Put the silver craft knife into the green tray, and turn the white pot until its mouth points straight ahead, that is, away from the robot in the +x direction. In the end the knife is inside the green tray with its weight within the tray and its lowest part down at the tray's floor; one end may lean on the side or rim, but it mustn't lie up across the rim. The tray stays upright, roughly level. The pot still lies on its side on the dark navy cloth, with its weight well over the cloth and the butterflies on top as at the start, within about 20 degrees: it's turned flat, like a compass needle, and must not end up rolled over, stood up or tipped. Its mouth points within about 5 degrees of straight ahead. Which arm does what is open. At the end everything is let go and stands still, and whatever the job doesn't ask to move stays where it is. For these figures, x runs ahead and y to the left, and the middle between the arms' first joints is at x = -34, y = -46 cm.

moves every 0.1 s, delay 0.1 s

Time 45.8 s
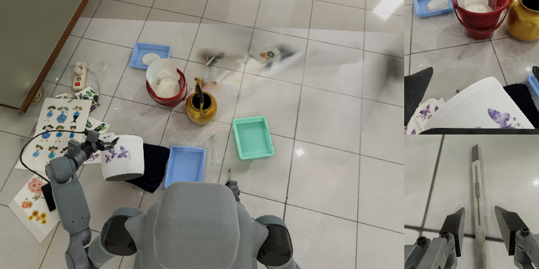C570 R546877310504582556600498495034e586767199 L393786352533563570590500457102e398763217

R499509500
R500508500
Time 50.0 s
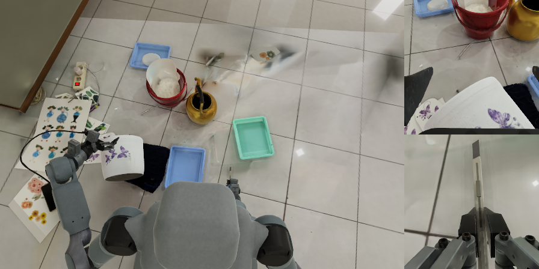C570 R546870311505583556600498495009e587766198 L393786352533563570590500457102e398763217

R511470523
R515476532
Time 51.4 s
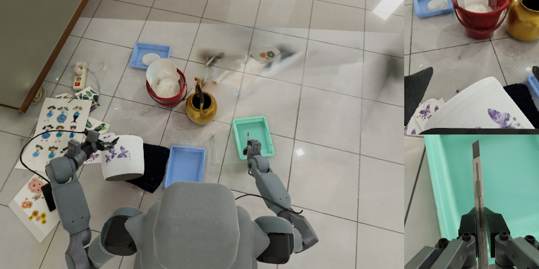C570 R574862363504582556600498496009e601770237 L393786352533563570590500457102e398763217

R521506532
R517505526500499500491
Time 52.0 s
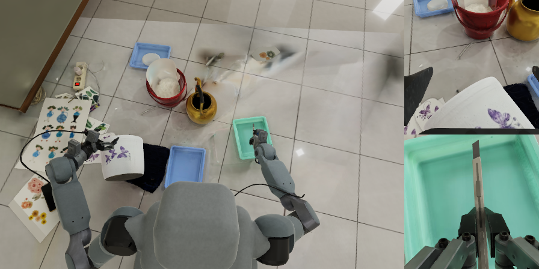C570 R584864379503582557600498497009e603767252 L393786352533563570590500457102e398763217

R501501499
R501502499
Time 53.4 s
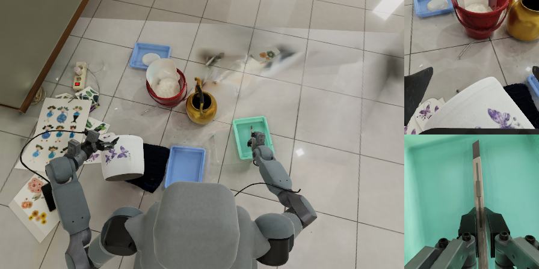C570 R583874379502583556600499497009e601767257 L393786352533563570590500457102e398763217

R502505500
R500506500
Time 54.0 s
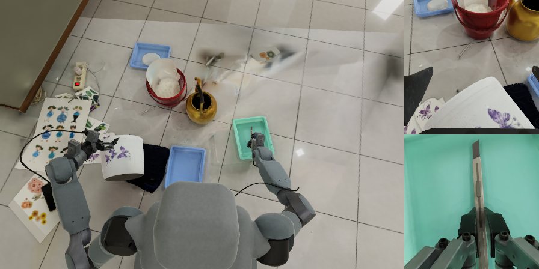C570 R584878379503583556600498497009e600767259 L393786352533563570590500457102e398763217

hold
hold
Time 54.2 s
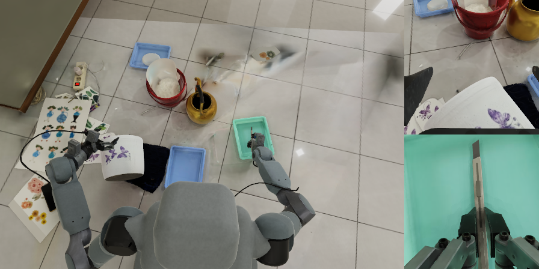C570 R584878379503583556600498497009e600767259 L393786352533563570590500457102e398763217

R500500501500500500517
R500500501500500500517
R500500501500500500514
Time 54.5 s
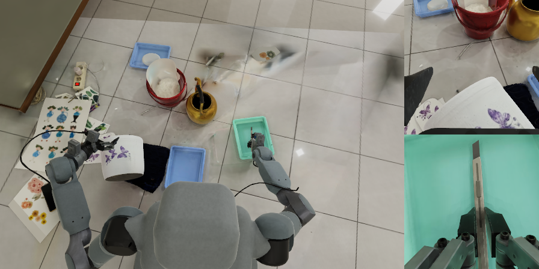C570 R584878379503583556600498497010e600767259 L393786352533563570590500457102e398763217

R499500500500500500505
hold
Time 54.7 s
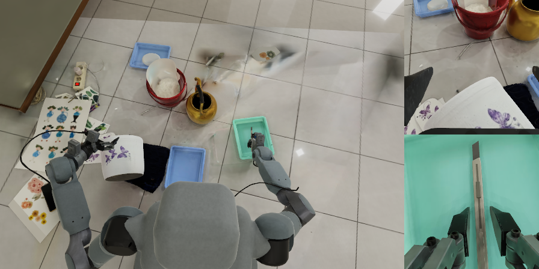C570 R584878379503583556600498497023e600767259 L393786352533563570590500457102e398763217

hold
hold
R500490498500500500511
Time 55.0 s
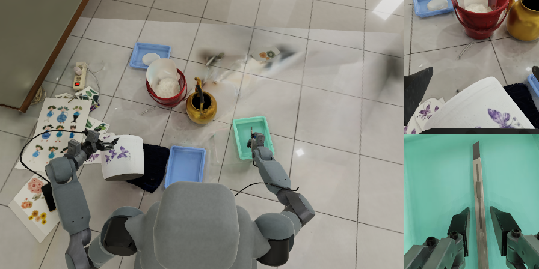C570 R584878379503583556600498497024e600767259 L393786352533563570590500457102e398763217

R500479496500500500511
R500464490500500500522
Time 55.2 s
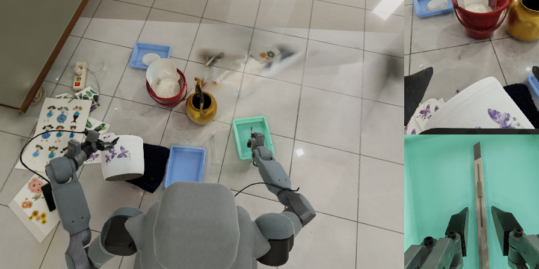C570 R584876378503583556600498497029e602767258 L393786352533563570590500457102e398763217

R498456483501500500516
R495453480501499501522
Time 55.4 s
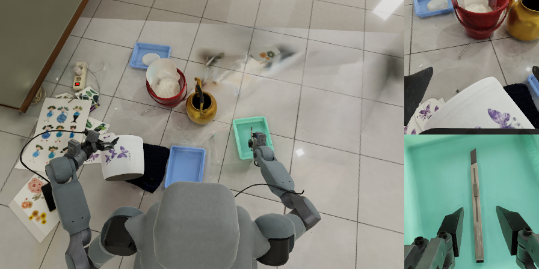C570 R585869376504583556600497496041e605765254 L393786352533563570590500457102e398763217

R493455478501499501515e528479478
R495461482501500500516e526478485
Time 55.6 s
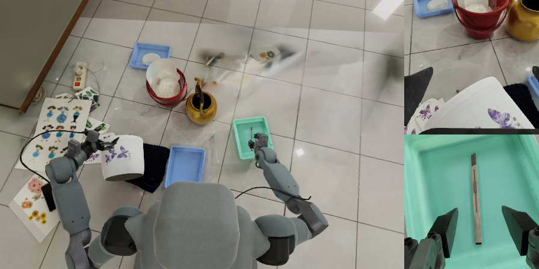C570 R584860371504583556600498496053e611762249 L393786352533563570590500457102e398763217

R495468485501499500510
R493480488500499501508
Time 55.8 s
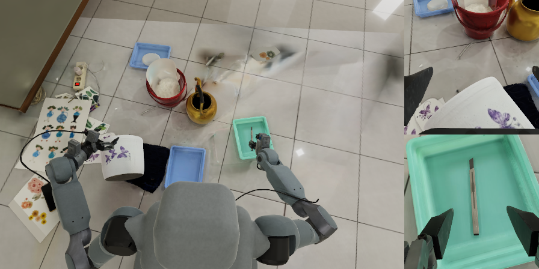C570 R584853368504583556600498496062e615757246 L393786352533563570590500457102e398763217

R498487492500499500505
R499493497e509490502
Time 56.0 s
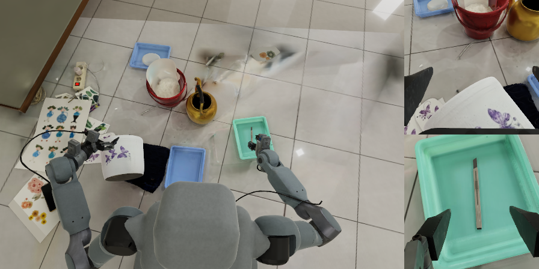C570 R583849366503583556600498497067e617755244 L393786352533563570590500457102e398763217

R500497498e507492504
hold
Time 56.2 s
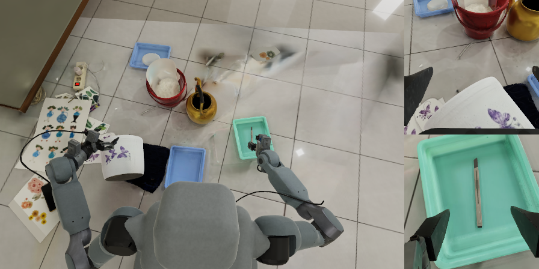C570 R583849365503583556600498497068e619754244 L393786352533563570590500457102e398763217

hold
hold
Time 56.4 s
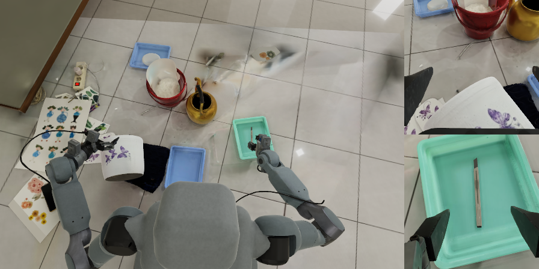C570 R583848365503583556600498497068e619753244 L393786352533563570590500457102e398763217

hold
L493508499498500501485
L487517498497499501485
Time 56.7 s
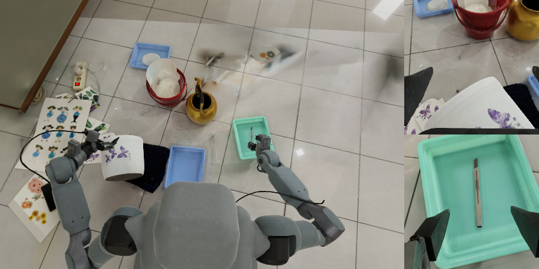C570 R583848365503583556600498497068e619753244 L393786352533563570590500457102e398763217

L476529496495499501460
L469537494493498502468
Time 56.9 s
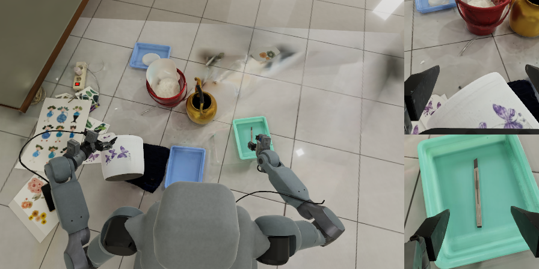C570 R583848365503583556600498497068e619753244 L389790351532565569591500458085e397762217

L463541493491498503460
L463541493492498502465e482487507
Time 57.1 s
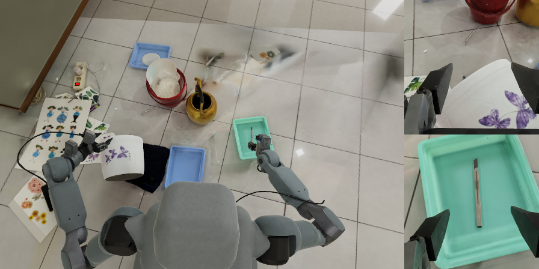C570 R583848365503583556600498497068e619753244 L384795350530568567591500459064e395761218

L462541493492498502460
L461543492491497502460
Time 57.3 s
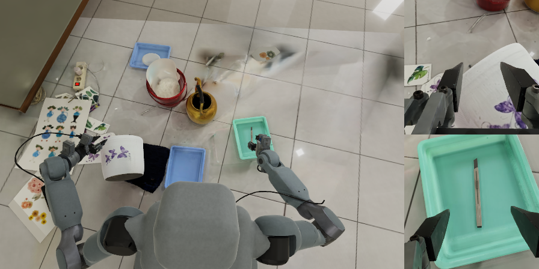C570 R583848365503583556600498497068e619753244 L375805349528573562591499460034e391758220

L464543494491497502472
L466543495492498502488
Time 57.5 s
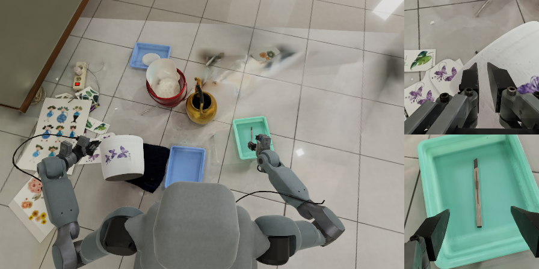C570 R583848365503583556600498497068e619753244 L368813348526577558592498461006e388756223

L474539496495498502500
L480534497
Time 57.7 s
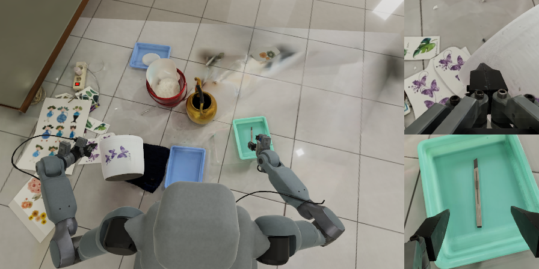C570 R583848365503583556600498497068e619753244 L362821347524580555593498462000e386756226

L489523498
L492516499
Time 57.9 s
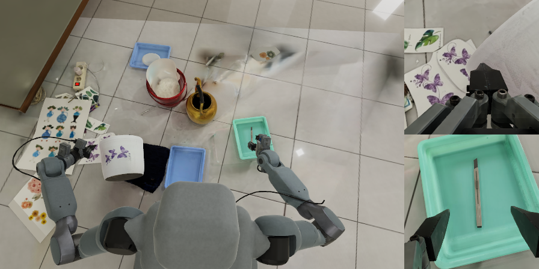C570 R583848365503583556600498497068e619753244 L359826347523581554593499463000e386756228

L496507500
L498503500
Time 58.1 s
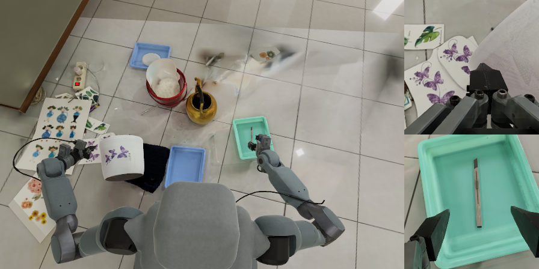C570 R583848365503583556600498497068e619753244 L358829347523581554593498463000e386756229

hold
hold
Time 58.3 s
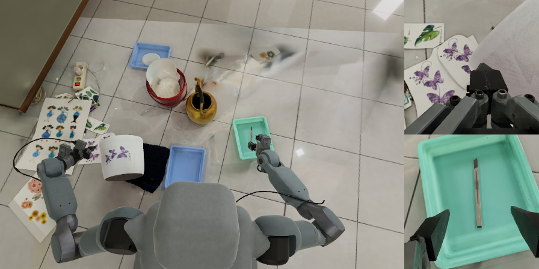C570 R583848365503583556600498497068e619753244 L358829346523581554593498463000e386757229

L507505502
L515510503
L518509507499502499500
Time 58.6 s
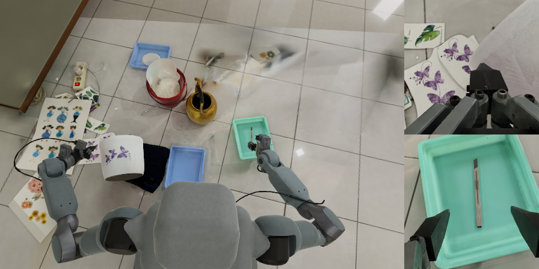C570 R583848365503583556600498497068e619753244 L359830347522581554593499463000e387757229

L513505510498504498500
L509502513497504498500
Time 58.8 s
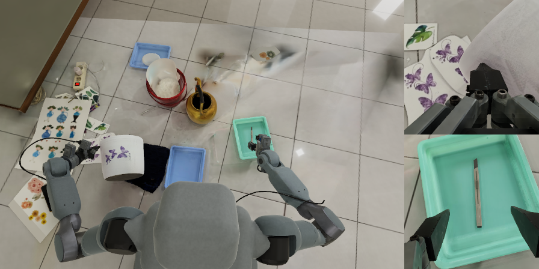C570 R583848365503583556600498497068e619753244 L362832347523581553593498463000e388758230

L509504511497504498500
L509503508498503498500
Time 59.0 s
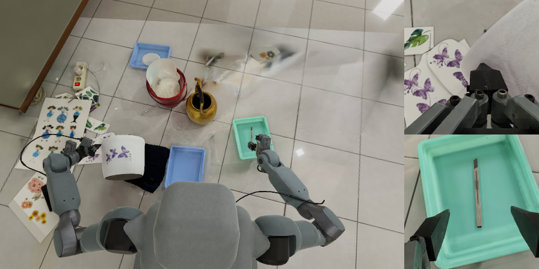C570 R583848365503583556600498497068e619753244 L364832351527582551591496459000e386757234

L507503506498503499500
L506503505498503499500
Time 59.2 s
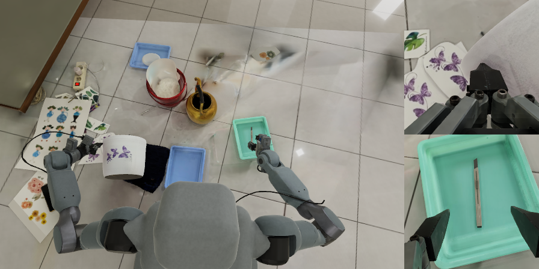C570 R583848365503583556600498497068e619753244 L365833353528582549590494458000e385757237

L507503504498502499500
L506503504498502499500
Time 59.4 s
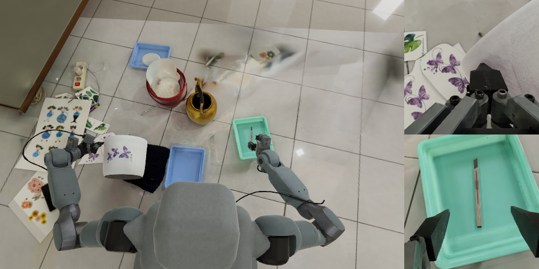C570 R583848365503583556600498497068e619753244 L366833354529583548590493456000e385757239

L507502504498502498500
L506502504498502498500
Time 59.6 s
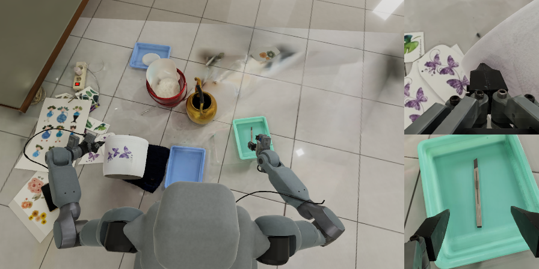C570 R583848365503583556600498497068e619753244 L368833355531583547589492455000e385757241

L503502502
L502501500
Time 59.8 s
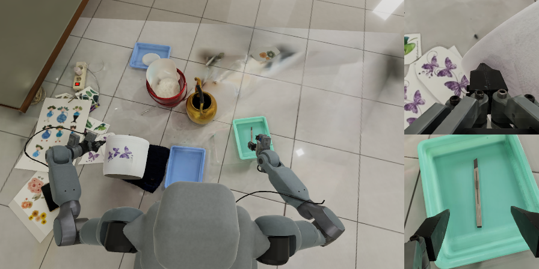C570 R583848365503583556600498497068e619753244 L368834356532583545588491454000e384757242

L501501499
hold
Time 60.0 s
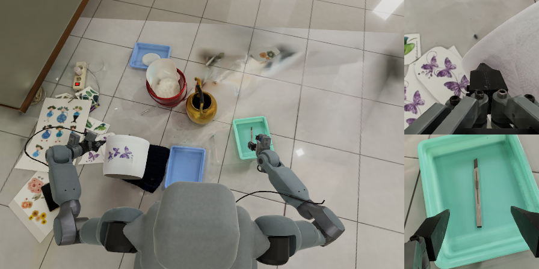C570 R583848365503583556600498497068e619753244 L368834356532583545588491454000e384757243

hold
L495494497
L489488495
L481478493500500501514
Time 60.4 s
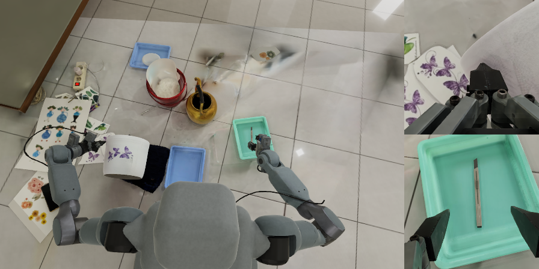C570 R583848365503583556600498497068e619753244 L368833355533583545588490453000e384756242

L479472491500500500513
L480469490500500500531
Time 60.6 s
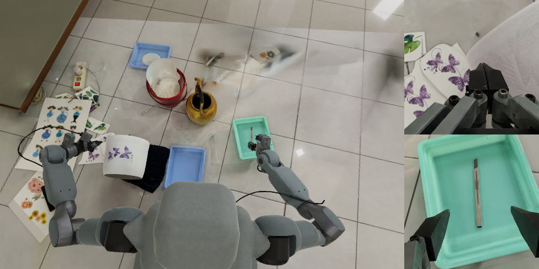C570 R583848365503583556600498497068e619753244 L364828353533583544588490453005e381753241

L483470489500499500524
L487475491501500500528
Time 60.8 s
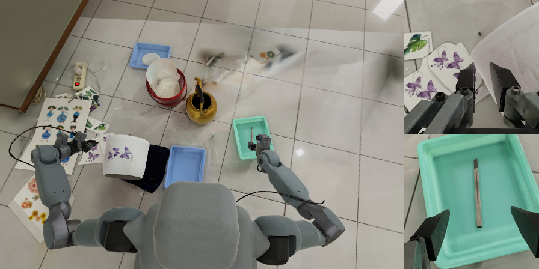C570 R583848365503583556600498497068e619753244 L361823352533583544588490453017e380751240

L490479493501500501516
L493485495500500501514e490485492
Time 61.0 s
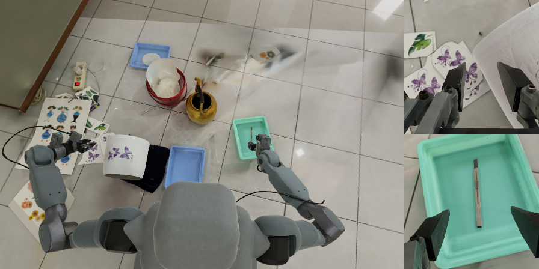C570 R583848365503583556600498497068e619753244 L357817349533583545588490454038e378748238

L496489497500500500507e490485494
L496497498
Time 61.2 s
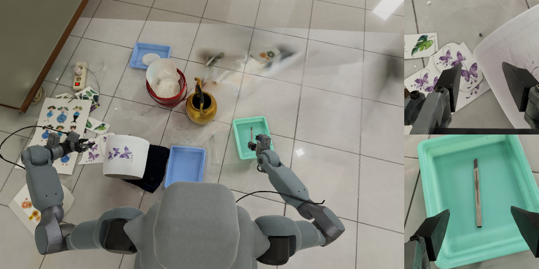C570 R583848365503583556600498497068e619753244 L356814349533583545588490454046e376746237

hold
hold
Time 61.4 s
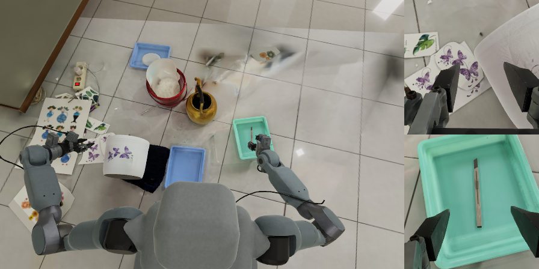C570 R583848365503583556600498497068e619753244 L356814348533583545588490454048e375744236

hold
hold
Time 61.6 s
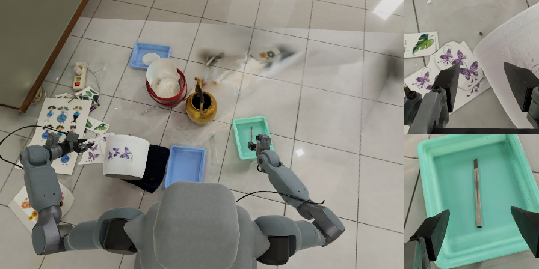C570 R583848365503583556600498497068e619753244 L356814348533583545588490454048e375744236

hold
hold
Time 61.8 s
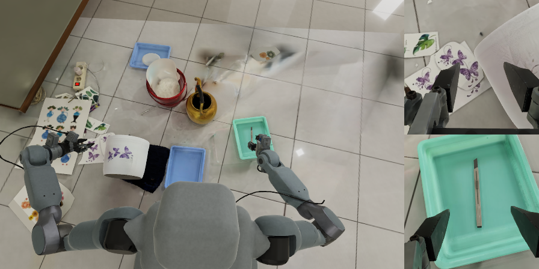C570 R583848365503583556600498497068e619753244 L356814349532583545588491454048e375744236

hold
hold
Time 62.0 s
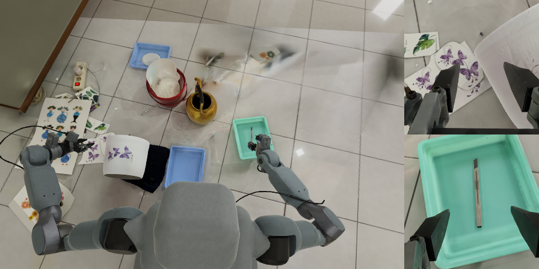C570 R583848365503583556600498497068e619753244 L356814349532583545588491454048e375744236

hold
hold
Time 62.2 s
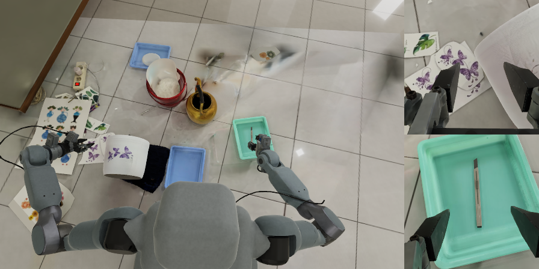C570 R583848365503583556600498497068e619753244 L356814349532583545588491454048e375744236

hold
hold
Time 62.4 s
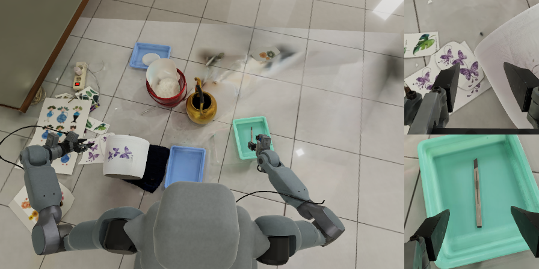C570 R583848365503583556600498497068e619753244 L356814349532583545588491454048e375744236

hold
hold
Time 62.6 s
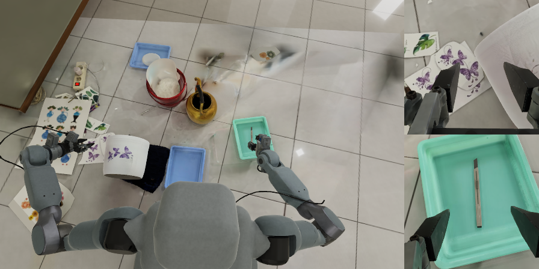C570 R583848365503583556600498497068e619753244 L356814349532583545588491454048e375744236

done
